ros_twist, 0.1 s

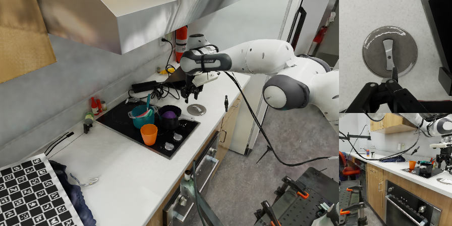R 778 -52 86, 0 -1 -100, 7 100 -1, 61. Camera 106 634 722, 62 -50 -61, -62 -78 1

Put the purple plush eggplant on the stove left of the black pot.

twist: {linear: {x: -0.004, y: 0.138, z: 0.043}, angular: {x: -0.01, y: -0.01, z: -0.34}}
gripper: {position: 0.072}
